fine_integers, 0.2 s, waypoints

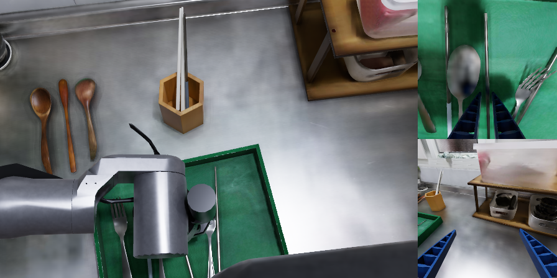R 246 -409 204, 90 37 -25, 38 -93 -1, 101. L 234 72 23, 1 0 -100, 18 -98 0, 16. Camera 140 28 841, 31 -4 -95, -12 -99 0
24617,-40924,20357,-22659,-4389,-17576,10100,23421,7207,2257,31268,2782,124,1606

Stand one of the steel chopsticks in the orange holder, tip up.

24617,-40924,20357,-22659,-4389,-17576,10100,23363,7296,1940,31258,2844,69,0
